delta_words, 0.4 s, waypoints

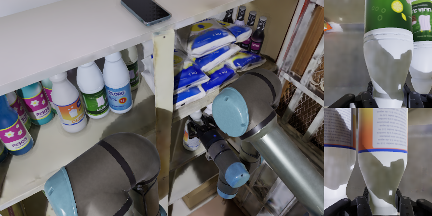R 131 864 738, -39 7 92, -92 -1 -39, 43. L -285 844 478, -53 17 83, -84 0 -54, 48. Camera 712, 0 74 67, 100 0 0

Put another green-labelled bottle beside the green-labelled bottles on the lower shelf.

R down 3 tipaway 0 close 39 L down 5 away 1 tipaway 0 close 38
